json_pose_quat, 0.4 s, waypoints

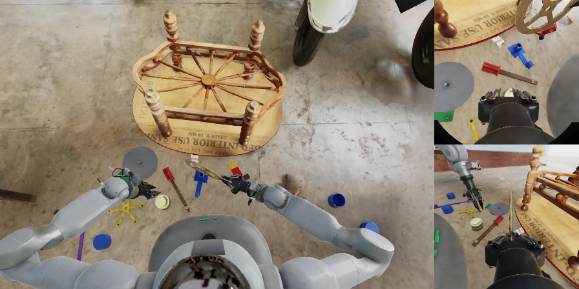R 375 -50 229, 39 73 -57, 89 -45 3, 6. L 334 265 132, 13 -36 -93, -71 -69 17, 33. Camera 149 -5 1426, 31 -3 -95, -1 -100 2
{"right": {"position": [0.375, -0.050, 0.229], "rotation": [0.233, -0.752, -0.467, -0.402], "gripper": 0.006}, "left": {"position": [0.334, 0.265, 0.132], "rotation": [0.143, 0.910, -0.367, 0.128], "gripper": 0.033}}

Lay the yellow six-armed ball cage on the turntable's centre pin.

{"right": {"position": [0.413, -0.061, 0.265], "rotation": [0.049, -0.523, -0.691, -0.496], "gripper": 0.000}, "left": {"position": [0.286, 0.367, 0.085], "rotation": [0.040, 0.818, -0.572, 0.048], "gripper": 0.032}}
